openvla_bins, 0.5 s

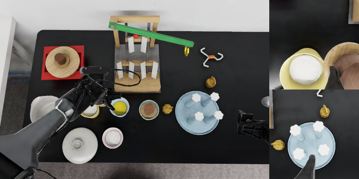R 314 71 533, 6 -29 96, 99 11 -3, 82. L -117 26 738, -1 11 99, 100 1 0, 38. Camera 859, 0 -28 -96

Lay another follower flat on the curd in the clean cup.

128 128 128 128 128 128 210 141 183 115 129 126 128 65
